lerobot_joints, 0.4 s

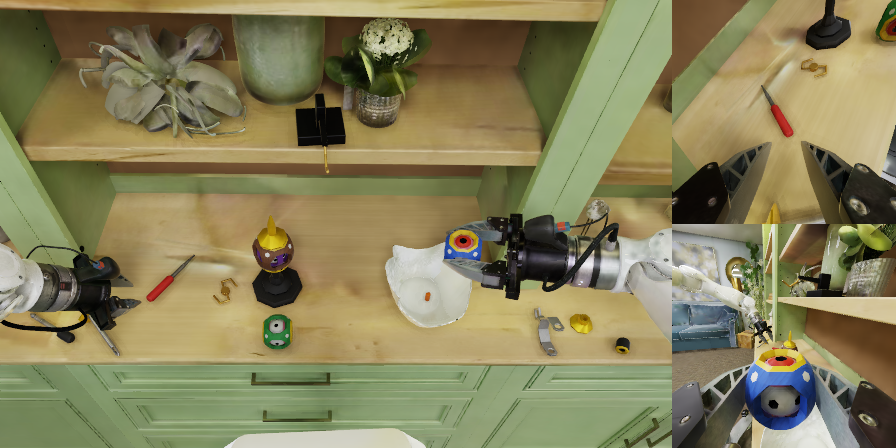R joints -3 -19 -18 -71 87 -19 73, 487 -211 270, 27 95 -16, 96 -27 3, 54. L joints -4 -25 32 -68 -51 1 -42, 549 357 59, 45 -40 -80, -85 -47 -24, 35. Camera 2 2 909, 65 -4 -76, -3 -100 2
{"right_j1.pos": -3.2, "right_j2.pos": -18.7, "right_j3.pos": -17.6, "right_j4.pos": -71.0, "right_j5.pos": 86.6, "right_j6.pos": -19.0, "right_j7.pos": 72.8, "right_grip.pos": 62, "left_j1.pos": -4.0, "left_j2.pos": -25.4, "left_j3.pos": 32.4, "left_j4.pos": -68.1, "left_j5.pos": -50.6, "left_j6.pos": 0.9, "left_j7.pos": -41.5, "left_grip.pos": 41}

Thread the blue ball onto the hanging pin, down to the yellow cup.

{"right_j1.pos": -3.2, "right_j2.pos": -18.7, "right_j3.pos": -17.6, "right_j4.pos": -71.0, "right_j5.pos": 86.6, "right_j6.pos": -19.0, "right_j7.pos": 72.8, "right_grip.pos": 56, "left_j1.pos": -8.0, "left_j2.pos": -28.0, "left_j3.pos": 33.2, "left_j4.pos": -63.6, "left_j5.pos": -37.1, "left_j6.pos": -5.1, "left_j7.pos": -52.1, "left_grip.pos": 41}
